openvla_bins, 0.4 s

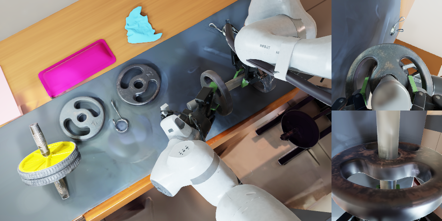R 236 -97 984, -3 53 85, 52 73 -44, 28. L 150 -52 962, 47 -72 52, -18 -65 -74, 68. Camera 1005, 0 -26 -97

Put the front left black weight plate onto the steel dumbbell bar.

128 129 133 128 128 127 0 122 130 132 138 145 128 82
